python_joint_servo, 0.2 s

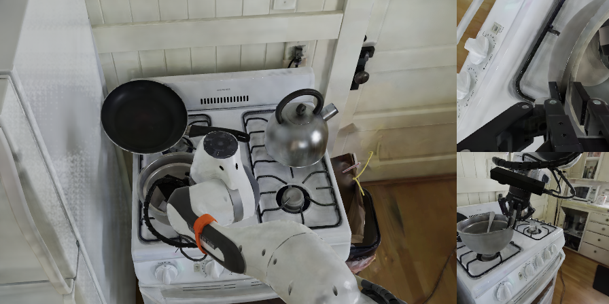R joints 31 1 -28 -118 6 132 77, 610 48 141, 23 9 -97, 95 19 25, 17. Camera -37 252 1220, 57 -25 -78, -41 -91 0
arm.servo_j([0.534, 0.015, -0.481, -2.061, 0.108, 2.306, 1.346])
arm.gripper.move(0.017)

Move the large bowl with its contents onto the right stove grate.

arm.servo_j([0.533, 0.027, -0.485, -2.050, 0.128, 2.304, 1.333])
arm.gripper.move(0.000)
